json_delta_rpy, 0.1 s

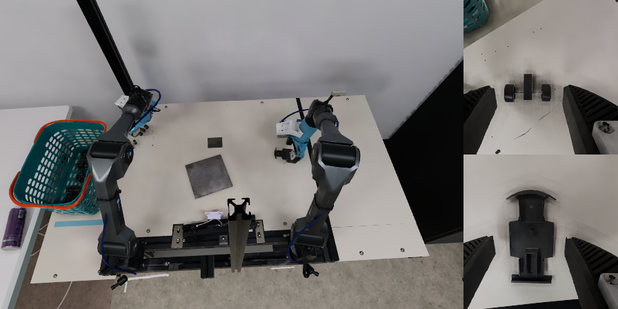R 344 -300 175, -1 22 -98, 99 -16 -5, 73. L 493 295 186, 23 30 -92, 85 -52 4, 65. Camera -172 -49 1061, 50 -2 -86, -5 -100 -1

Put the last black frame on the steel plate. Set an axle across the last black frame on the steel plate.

{"right": {"position": {"x": 0.5, "y": -0.5, "z": -0.9}, "rotation": {"roll": -0.1, "pitch": 0.0, "yaw": -0.2}, "grip": 0.78}, "left": {"grip": 0.69}}
